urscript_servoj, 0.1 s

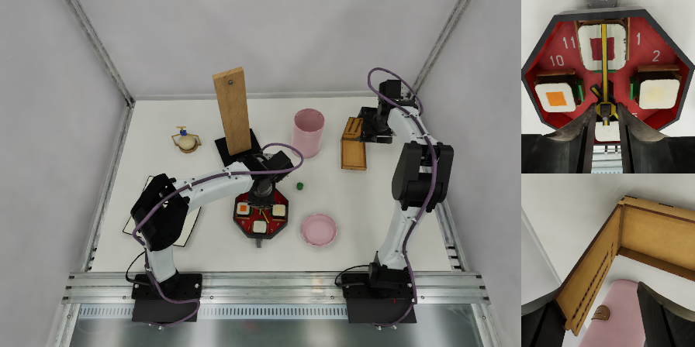R joints -6 118 96 -43 0 90, 498 -313 110, 42 -5 -90, -90 9 -43, 61. L joints -52 106 79 -52 -13 -43, 232 28 84, 27 -1 -96, -12 -99 -2, 21. Camera -160 2 970, 49 3 -87, 0 -100 -3
servoj([-0.1007, 2.0669, 1.6797, -0.7563, -0.0042, 1.5697]) # right
rq_move(74) # right
servoj([-0.9123, 1.8570, 1.3813, -0.9085, -0.2255, -0.7589]) # left
rq_move(194) # left

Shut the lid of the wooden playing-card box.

servoj([-0.0989, 1.9785, 1.5935, -0.6700, -0.0034, 1.5709]) # right
rq_move(72) # right
rq_move(255) # left
